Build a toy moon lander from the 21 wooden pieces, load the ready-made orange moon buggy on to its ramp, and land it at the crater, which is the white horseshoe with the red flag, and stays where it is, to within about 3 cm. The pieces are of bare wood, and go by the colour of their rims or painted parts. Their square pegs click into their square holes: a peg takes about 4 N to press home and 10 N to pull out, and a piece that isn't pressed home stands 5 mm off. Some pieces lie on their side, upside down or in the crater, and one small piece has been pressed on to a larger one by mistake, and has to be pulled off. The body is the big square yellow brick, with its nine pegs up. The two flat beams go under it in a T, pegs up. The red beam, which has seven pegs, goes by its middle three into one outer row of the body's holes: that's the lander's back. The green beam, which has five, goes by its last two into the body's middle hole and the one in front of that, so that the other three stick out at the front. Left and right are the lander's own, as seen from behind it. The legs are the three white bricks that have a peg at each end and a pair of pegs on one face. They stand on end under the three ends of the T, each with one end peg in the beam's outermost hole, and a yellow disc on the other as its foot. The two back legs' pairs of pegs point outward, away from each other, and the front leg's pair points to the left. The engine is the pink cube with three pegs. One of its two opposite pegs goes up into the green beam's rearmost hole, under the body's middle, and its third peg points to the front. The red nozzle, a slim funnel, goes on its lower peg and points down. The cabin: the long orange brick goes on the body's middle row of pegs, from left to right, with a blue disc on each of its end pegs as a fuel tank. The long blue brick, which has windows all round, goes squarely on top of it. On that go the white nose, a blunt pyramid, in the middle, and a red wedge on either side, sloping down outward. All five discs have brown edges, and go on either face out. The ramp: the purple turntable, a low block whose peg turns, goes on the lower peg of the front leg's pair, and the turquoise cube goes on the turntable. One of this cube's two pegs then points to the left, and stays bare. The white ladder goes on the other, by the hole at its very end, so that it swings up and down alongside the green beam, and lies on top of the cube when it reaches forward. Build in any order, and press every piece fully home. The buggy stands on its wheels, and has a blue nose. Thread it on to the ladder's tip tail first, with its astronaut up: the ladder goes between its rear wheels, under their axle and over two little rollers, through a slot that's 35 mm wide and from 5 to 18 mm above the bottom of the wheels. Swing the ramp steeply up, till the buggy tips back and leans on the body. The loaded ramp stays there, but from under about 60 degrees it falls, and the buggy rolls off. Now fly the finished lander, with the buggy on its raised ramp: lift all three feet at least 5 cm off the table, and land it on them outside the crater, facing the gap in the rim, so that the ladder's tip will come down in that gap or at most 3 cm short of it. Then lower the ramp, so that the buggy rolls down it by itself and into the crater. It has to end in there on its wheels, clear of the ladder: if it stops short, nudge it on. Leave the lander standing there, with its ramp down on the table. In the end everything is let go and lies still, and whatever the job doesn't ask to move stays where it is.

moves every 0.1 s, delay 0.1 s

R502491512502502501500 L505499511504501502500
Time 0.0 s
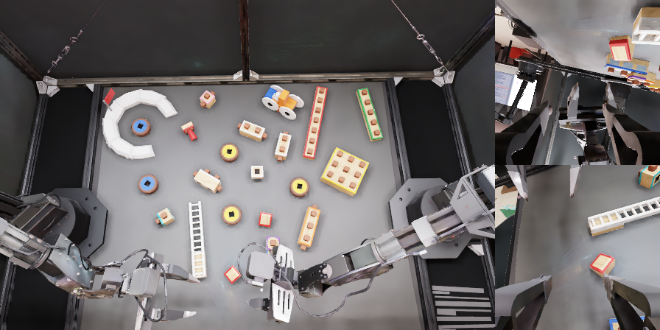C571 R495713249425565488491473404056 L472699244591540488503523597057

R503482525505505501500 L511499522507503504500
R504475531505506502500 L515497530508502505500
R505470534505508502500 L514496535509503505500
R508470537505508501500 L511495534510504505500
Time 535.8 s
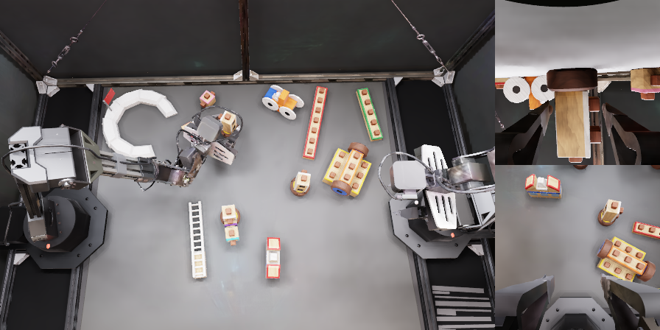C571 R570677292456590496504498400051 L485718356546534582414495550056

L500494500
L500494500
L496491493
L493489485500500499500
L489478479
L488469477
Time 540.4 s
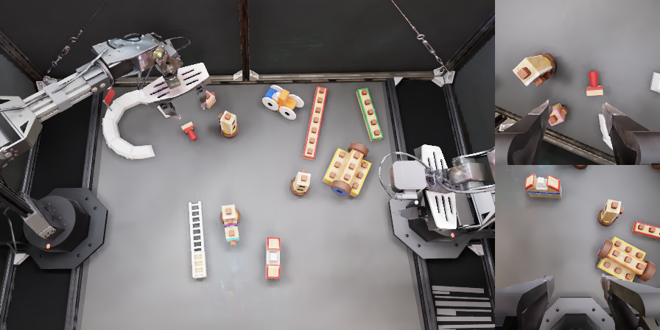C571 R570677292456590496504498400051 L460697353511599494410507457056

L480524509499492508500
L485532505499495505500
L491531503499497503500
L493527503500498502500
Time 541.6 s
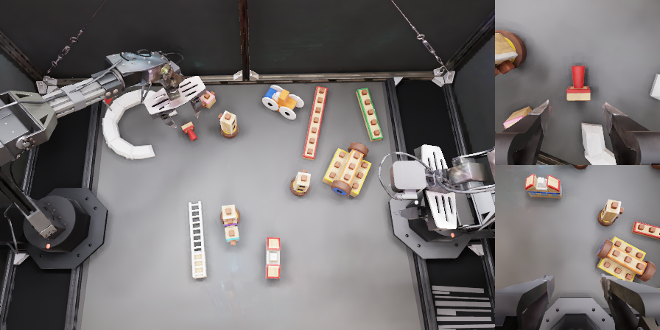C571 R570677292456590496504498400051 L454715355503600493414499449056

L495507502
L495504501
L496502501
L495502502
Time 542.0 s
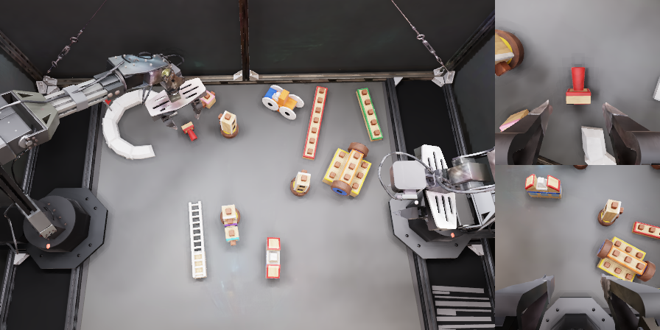C571 R570677292456590496504498400051 L454717354503600493414499449056

L495501501
L496500502
L495501502
L496502501
L496500502
L496501501
L495500502
L495500502
L495501502
L496500502
L495501502
L496501502
L496501502
L495507502
L496514501
L495517501
L494516501499500502500
L495514501
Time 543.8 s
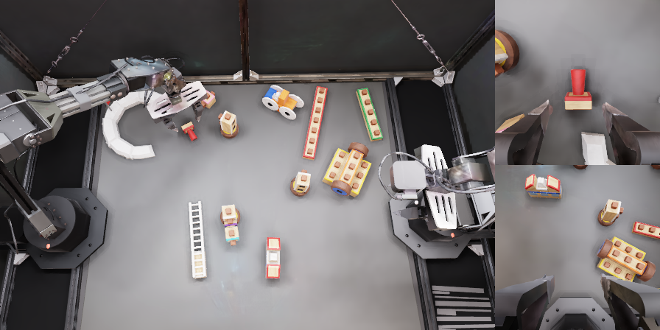C571 R570677292456590496504498400051 L454721354503600493414499449056

L495509501
L495508501
L495508500
L495509499
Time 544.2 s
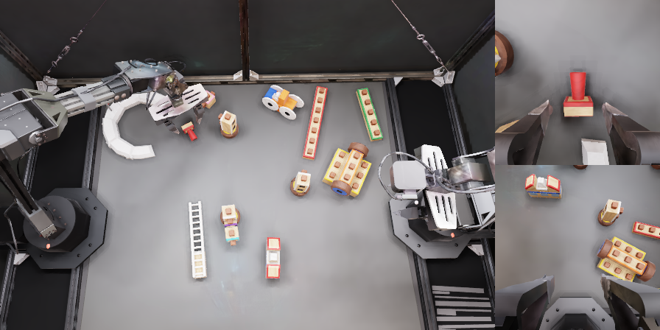C571 R570677292456590496504498400051 L454724354502600492414498449056

L495511498
L497508500
L497505500
L497502500
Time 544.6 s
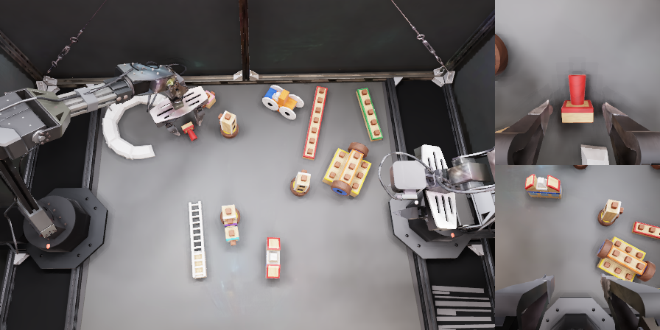C571 R570677292456590496504498400051 L454727354502600492414498449056

L495501500
L497501500
L497500500
L496501499
L497500501
L497500501
L496501501
L496501501
L496500500
L497500501
L496501499
L496501500
L497500500
L496500500500501501460
L496500500500501501460
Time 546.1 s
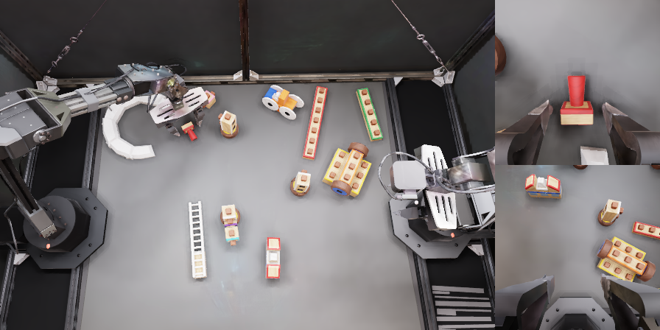C571 R570677292456590496504498400051 L454727354502600492414498449049

L497500500500501501460
L497500500500500501470
L497500500500500501470
L497500501500500501470
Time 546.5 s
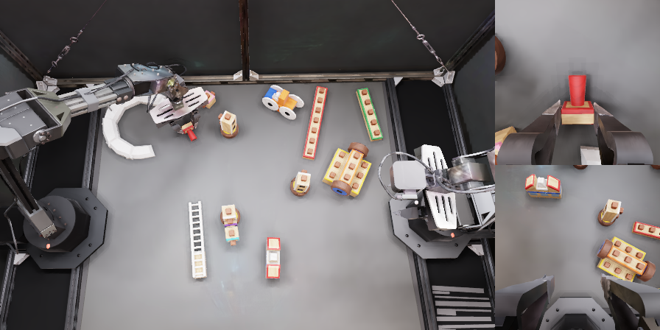C571 R570677292456590496504498400051 L454727354502600492414498449031

L497500501
L497500500
L497501500
L497500501
L497500501
L497500501
L497500500
L498499500
L497500500
L497500500
L497500500
L496500500
L497500500
L498500500
L497500501
L497500500
L497501499
L497500501
L496500501
L497500501
L497500500
L498500499
L497501500
L498500500
L497500501
hold
L498500500
L501488503502501499490
L505475508504502498490
L508474516509504496490
L516474524514507493490
L519477527517509492490
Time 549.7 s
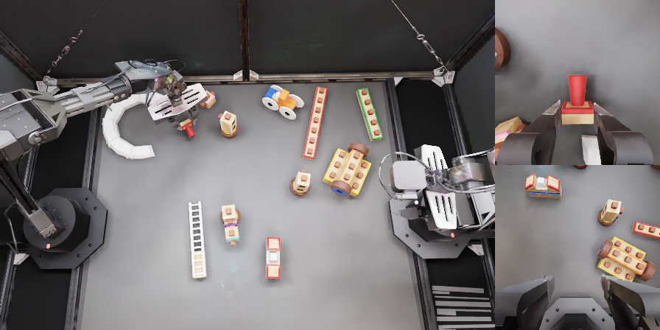C571 R570677292456590496504498400051 L454724355501600495413498450031

L522477528518511491490
L523475528519511491490
L524473528519512491490
L525472526519513491490
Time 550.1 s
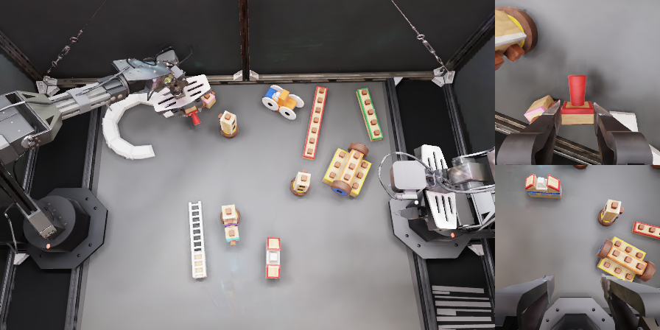C571 R570677292456590496504498400051 L459719365510598515408514463031

L525469527520513491490
L525467525520513491490
L527464523520513491490
L527463521519513491490
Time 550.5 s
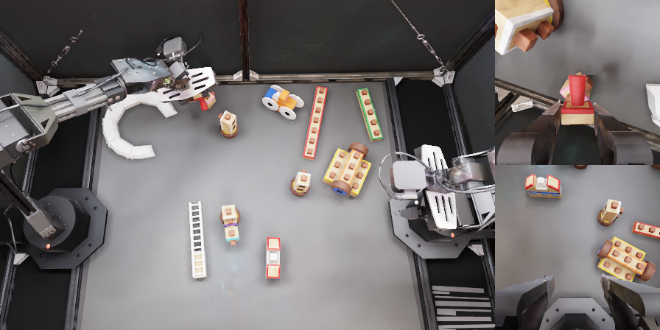C571 R570677292456590496504498400051 L465712373520592533406527481031

L526462518519513492490
L527458516520514492490
L529457514520514491490
L529456512520514492490
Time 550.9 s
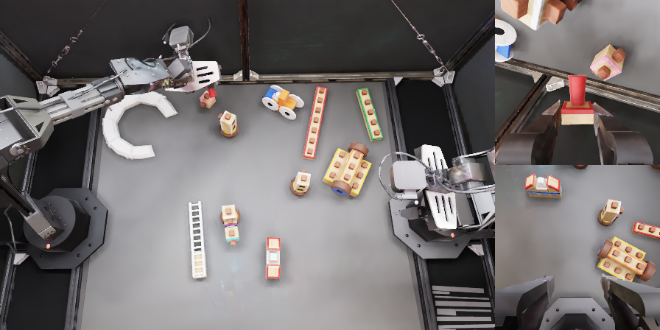C571 R570677292456590496504498400051 L473704379532583547407536501031

L528454510519514491490
L528452508520515492490
L527452506520514492490
L528452502520514492490
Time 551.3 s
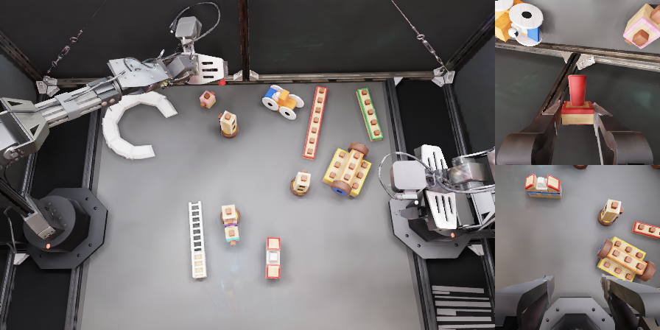C571 R570677292456590496504498400051 L480694382545570556411539523031

L527449500520515491490
L526450497519515492490
L525451496519514492490
L525457491518515493490
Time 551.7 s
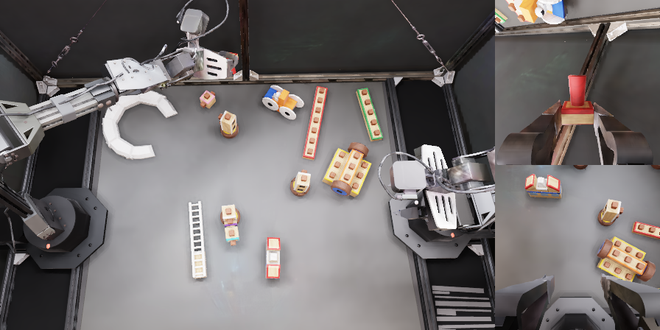C571 R570677292456590496504498400051 L488682382558555560419537545031

L523462488518515494490
L524477483516516496490
L523489482515516498490
L524501477513518499490
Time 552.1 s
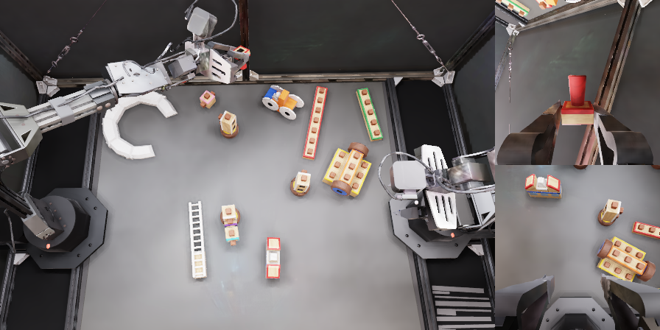C571 R570677292456590496504498400051 L495674379570541558430530564031

L524508474512519500490
L522517471511519501490
L520520468510520501490
L519521465509520501490
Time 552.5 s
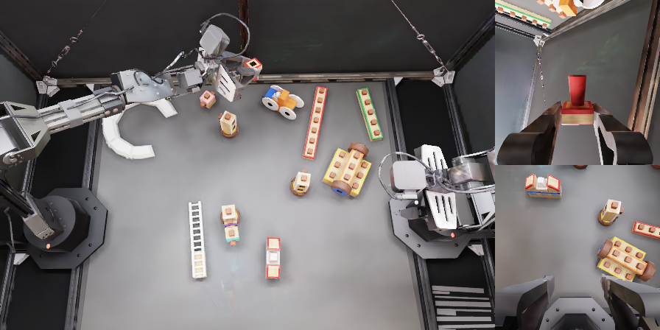C571 R570677292456590496504498400051 L503678371581535547445518581031

L517523465509520501490
L512515474506514501490
L510514473505514500490
L509517469505516500490
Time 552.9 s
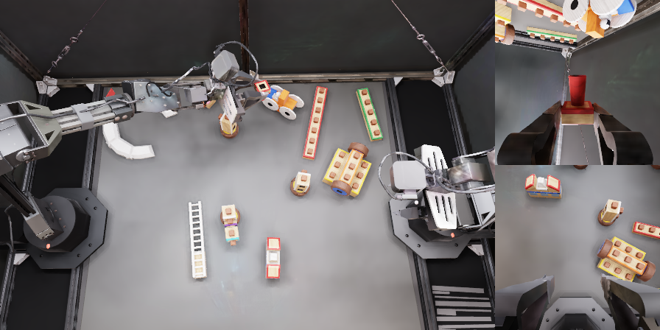C571 R570677292456590496504498400051 L508685361588533533462510592031

L507514473505513500490
L506515470504514500490
L505516466504516499490
L505512472503514499490
